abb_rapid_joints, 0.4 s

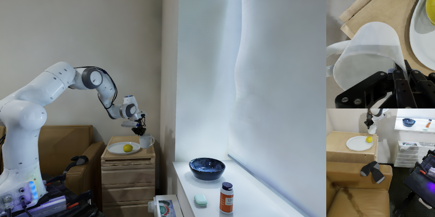R joints 10 50 0 -85 -10 153 10, 786 120 72, 33 -3 -94, -9 99 -6, 8. Camera -213 -853 482, 79 60 -13, 61 -79 1
MoveAbsJ [9.7,49.6,-0.5,-84.5,-9.8,152.7,10.0], vmax, fine, tool0;
g_MoveTo 8.2;

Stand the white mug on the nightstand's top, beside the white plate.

MoveAbsJ [8.6,55.1,0.0,-80.1,-9.3,154.6,8.8], vmax, fine, tool0;
g_MoveTo 0.0;
